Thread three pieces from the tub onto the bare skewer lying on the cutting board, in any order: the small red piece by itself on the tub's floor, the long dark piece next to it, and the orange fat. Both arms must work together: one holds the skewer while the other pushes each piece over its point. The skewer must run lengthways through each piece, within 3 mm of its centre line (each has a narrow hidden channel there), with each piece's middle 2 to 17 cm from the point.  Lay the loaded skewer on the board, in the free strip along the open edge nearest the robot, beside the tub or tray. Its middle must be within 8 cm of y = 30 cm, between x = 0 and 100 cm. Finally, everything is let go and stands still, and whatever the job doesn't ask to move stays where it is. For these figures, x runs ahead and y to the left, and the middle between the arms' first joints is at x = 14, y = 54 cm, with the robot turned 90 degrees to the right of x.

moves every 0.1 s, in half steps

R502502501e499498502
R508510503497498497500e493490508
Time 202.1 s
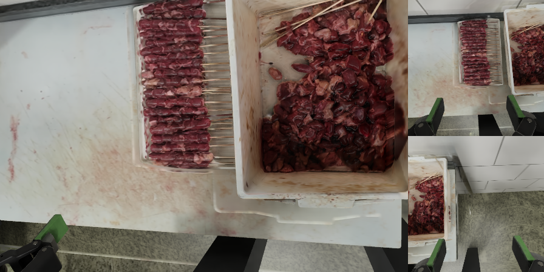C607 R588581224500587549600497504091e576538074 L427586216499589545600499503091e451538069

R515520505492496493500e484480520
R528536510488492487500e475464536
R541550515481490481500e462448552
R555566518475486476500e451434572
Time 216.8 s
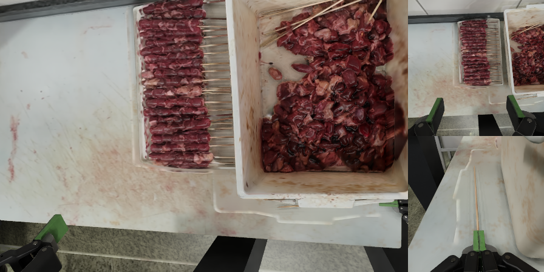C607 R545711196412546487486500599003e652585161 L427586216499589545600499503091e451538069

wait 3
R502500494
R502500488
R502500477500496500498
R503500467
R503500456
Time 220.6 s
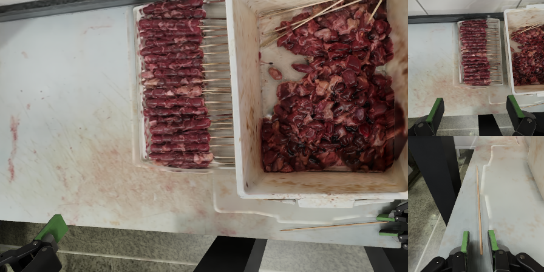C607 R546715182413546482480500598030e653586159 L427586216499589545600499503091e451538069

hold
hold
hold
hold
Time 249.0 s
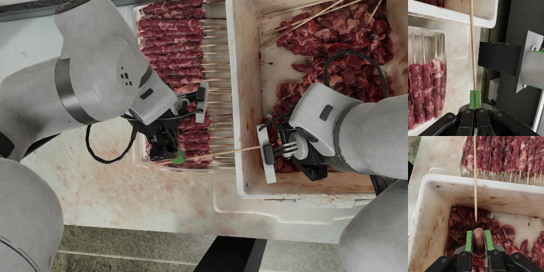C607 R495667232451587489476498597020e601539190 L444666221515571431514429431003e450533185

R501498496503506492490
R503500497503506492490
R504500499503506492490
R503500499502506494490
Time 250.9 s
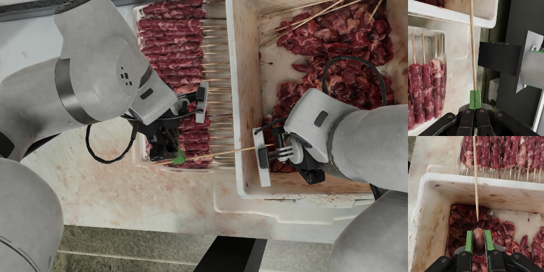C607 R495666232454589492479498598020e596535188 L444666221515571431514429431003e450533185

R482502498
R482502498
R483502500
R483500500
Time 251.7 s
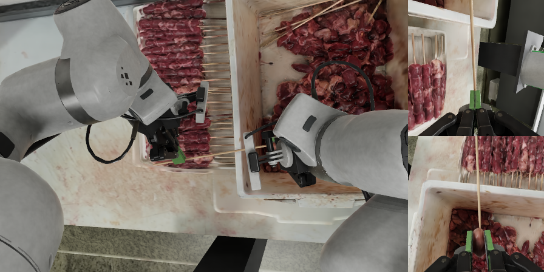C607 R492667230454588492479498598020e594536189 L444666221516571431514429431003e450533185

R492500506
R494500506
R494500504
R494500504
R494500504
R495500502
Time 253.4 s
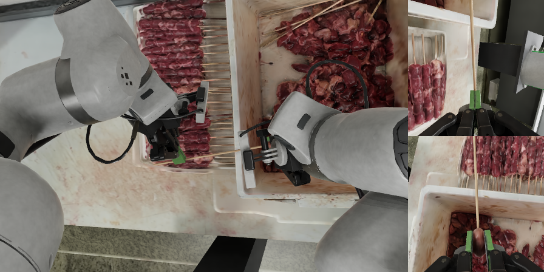C607 R489667230453588491479498598020e593537191 L445666221516570431514429431003e450533185

R469500493
R466500494
R462498495
R460498494
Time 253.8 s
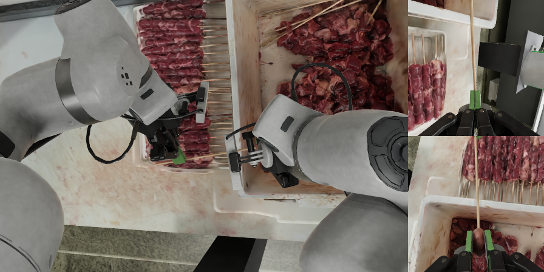C607 R485667229454588491478499598020e590537192 L445666221516570431514429431003e450533185

R460498494
R462498495
R467498497
R472498496
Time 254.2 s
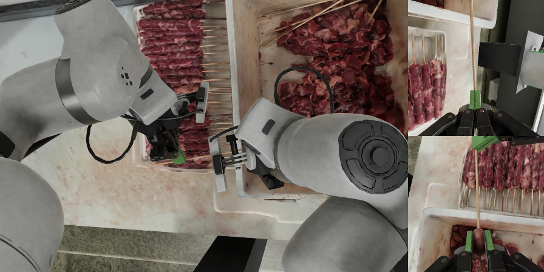C607 R479667228454588490478499598020e585537193 L445666221516570431514429431003e450533185

R481498500
R487498500
R493498502
R497498503
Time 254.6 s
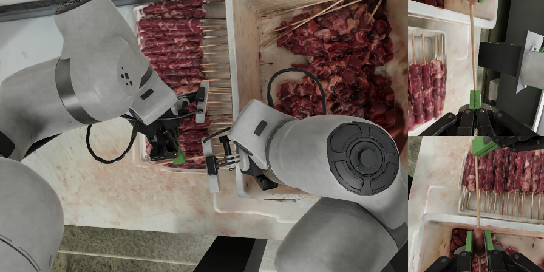C607 R477667228454588490478499598020e583537193 L445666221516570431514429431003e450533185

R497498503502502501524
R499498502502502501524
R499498502502502501524
R499500502502502501516
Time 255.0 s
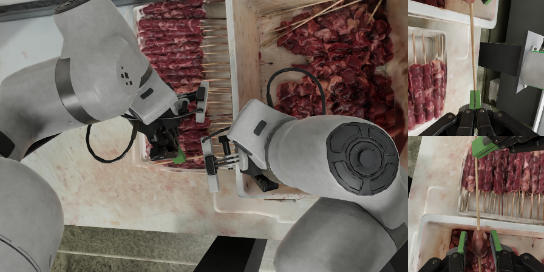C607 R476667228454588491479499598041e583537193 L445666221516571431514429431003e450533185

R502500501502502501507
hold
hold
R503500497
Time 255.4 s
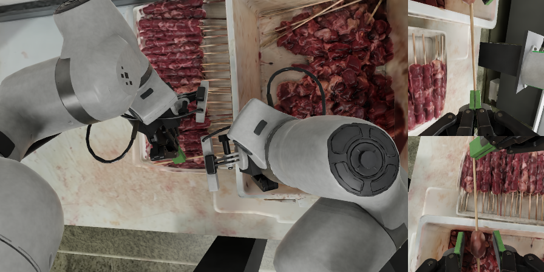C607 R476667228453588492479498598044e583537193 L445666221516571431514429431003e450533185

R503500497
R503500497
R503500497
hold
hold
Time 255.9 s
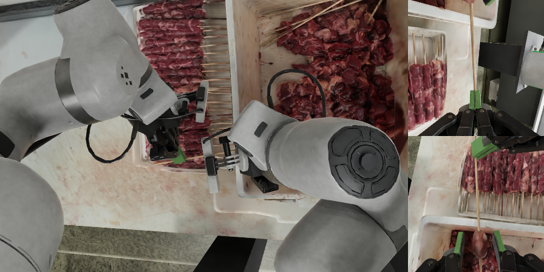C607 R476667228453588491479498598044e583537193 L445666221516571431514429431003e450533185

R504498501
R511482504
R518468504
R530456511
R543448515499502496500
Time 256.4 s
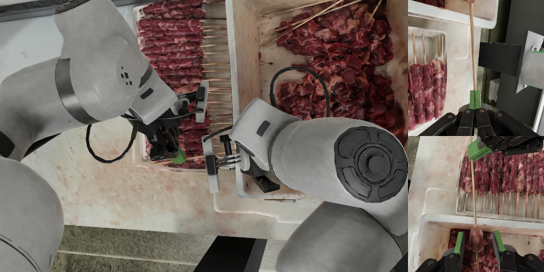C607 R478663229453588493481497598044e584535191 L445666221516571431514429431003e450533185

R559464536499504491500
R566480553498508487500
R564492559498508487500
R559500566496510486484
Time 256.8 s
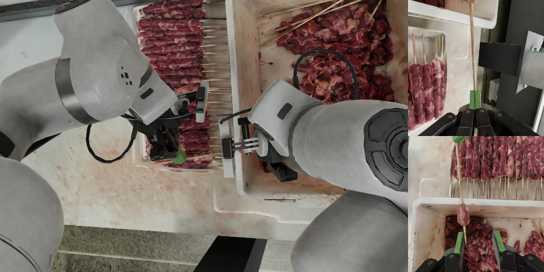C607 R487660236457590496486498599043e587532187 L445666221516571431514429431003e450533185

R559504574496512486484
R560508581497514484486
R552522580497516484500
R545538576496516482500
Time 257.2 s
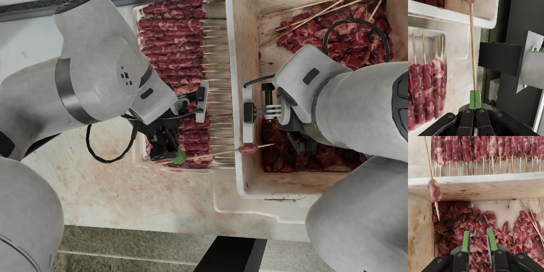C607 R496663248463593499495499600028e586531187 L445666221516571431514429431003e450533185

R536548570496514482500
R527564563496514482500
R518580555496512482500
R510594548495512483500
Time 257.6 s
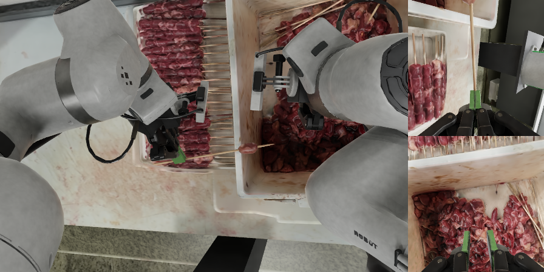C607 R502669257472596503504498600028e580534190 L445666221516571431514429431003e450533185

R504608544493510485500
R502616543492512487500
R500620540494512487500
R500600530494506492500
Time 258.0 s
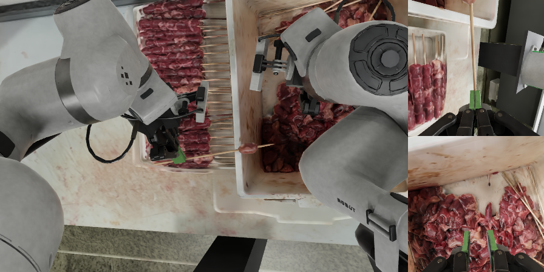C607 R503679262478597504511499599028e573539196 L445666221516571431514429431003e450533185

R499594527494506492500
R499588525496506492500
R502586524496506492500
R501582520496504492500
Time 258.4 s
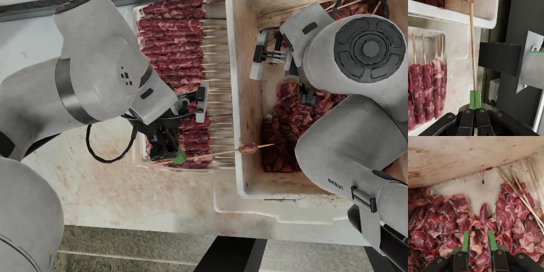C607 R503687266481598504516499599028e569545200 L445666221516571431514429431003e450533185

R501578515496502494500
R502568511496500494500
R504564508496500494500
R504560506496500494500
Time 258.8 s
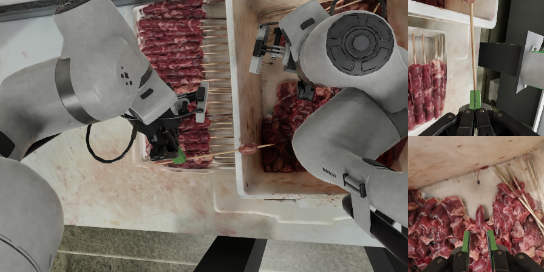C607 R503692269483598504519499598028e567549202 L445666221516571431514429431003e450533185

R505560504496500494500
R506560502496500494500
R508562503496500494500
R506558500496498494500
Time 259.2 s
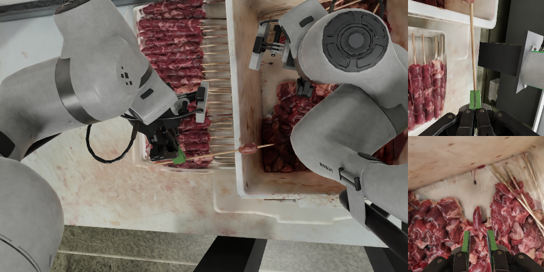C607 R503695270484599505520499598028e565551203 L445666221516570431514429431003e450533185

R508554496496498494500
R506548494496498494500
R507546492495496496500
R507544492495496496500
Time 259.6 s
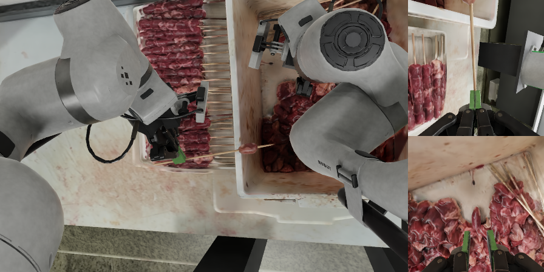C607 R503696271485599505521498598028e565552204 L445666221516570431514429431003e450533185

R507544492495496496500
R507540492495498496500
R506530494
R503516499
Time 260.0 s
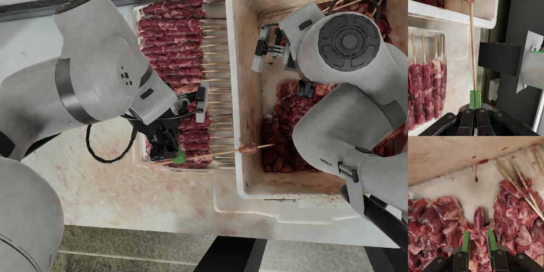C607 R503701270486599503519500598028e565555206 L445666221516570431514429431003e450533185

hold
R500494500
R501490498
R499492496
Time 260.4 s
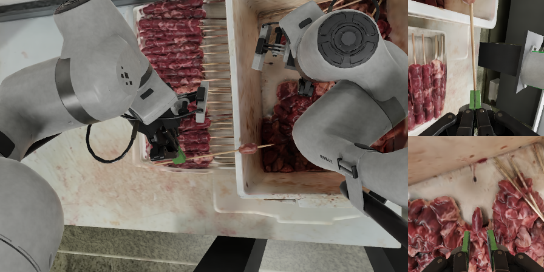C607 R504702270486599503519500598028e565557207 L445666221516570431514429431003e450533185

R500492494
R500492494
R501492496
R501492496
R503494497
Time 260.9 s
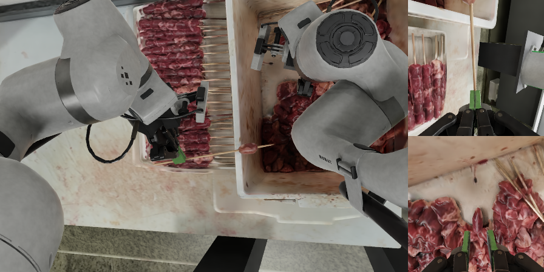C607 R503701270486599503519500598028e565556206 L445666221516570431514429431003e450533185

R504496495
R504498495
R502498494
R501500496
